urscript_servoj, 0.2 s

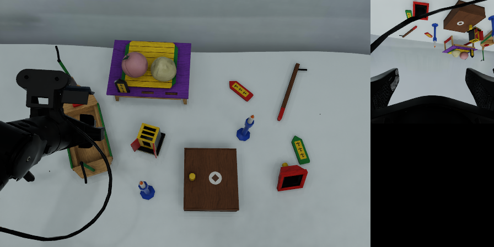R joints 5 1 -28 9 62 -10, 105 -255 302, 80 29 -53, -35 94 -1, 100. L joints -15 87 -61 9 41 -20, 359 228 244, 47 -3 -88, 2 100 -2, 54. Camera 163 18 791, 36 2 -93, 6 -100 0
servoj([0.0848, 0.0198, -0.4894, 0.1621, 1.0884, -0.1832]) # right
rq_move(0) # right
servoj([-0.2688, 1.5245, -1.0601, 0.1619, 0.7188, -0.3410]) # left
rq_move(117) # left

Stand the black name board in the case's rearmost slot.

servoj([-0.2833, 1.6513, -1.1617, 0.1889, 0.6879, -0.3813]) # left
rq_move(138) # left
